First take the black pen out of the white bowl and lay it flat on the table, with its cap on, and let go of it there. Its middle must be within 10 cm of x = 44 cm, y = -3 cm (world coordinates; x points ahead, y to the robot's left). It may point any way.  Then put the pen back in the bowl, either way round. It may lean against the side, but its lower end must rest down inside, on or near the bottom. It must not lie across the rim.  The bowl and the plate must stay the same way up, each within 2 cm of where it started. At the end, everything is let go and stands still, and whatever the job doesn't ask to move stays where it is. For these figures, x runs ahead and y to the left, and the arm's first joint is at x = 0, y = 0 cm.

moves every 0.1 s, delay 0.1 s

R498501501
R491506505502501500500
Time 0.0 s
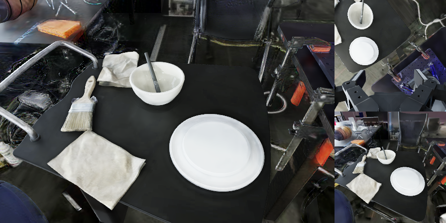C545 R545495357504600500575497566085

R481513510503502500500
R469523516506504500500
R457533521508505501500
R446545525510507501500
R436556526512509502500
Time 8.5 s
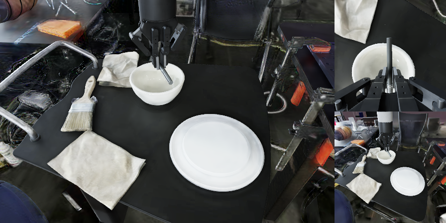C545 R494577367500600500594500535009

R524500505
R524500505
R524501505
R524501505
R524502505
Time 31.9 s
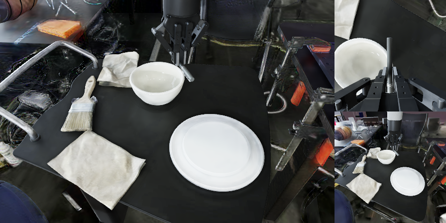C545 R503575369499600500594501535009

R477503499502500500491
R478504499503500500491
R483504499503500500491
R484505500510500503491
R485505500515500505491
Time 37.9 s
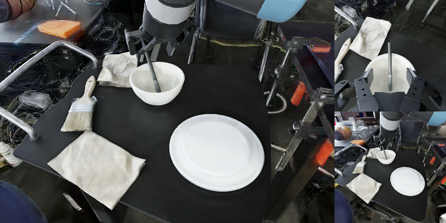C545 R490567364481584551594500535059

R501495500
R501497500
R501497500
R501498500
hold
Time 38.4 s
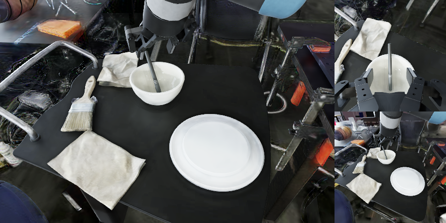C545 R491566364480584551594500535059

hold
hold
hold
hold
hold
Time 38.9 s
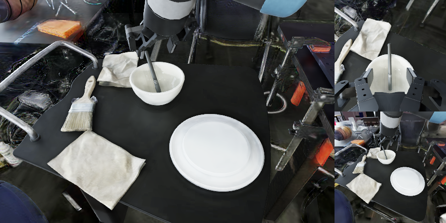C545 R491566364480584551594500535059

hold
hold
hold
hold
hold
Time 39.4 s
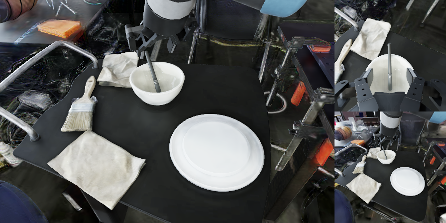C545 R491566364480584551594500535059

hold
hold
hold
hold
hold
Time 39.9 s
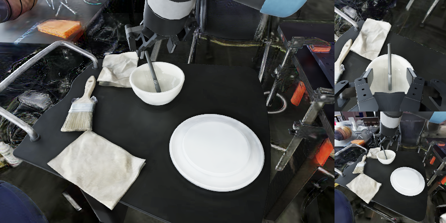C545 R491566364480584551594500535059

done
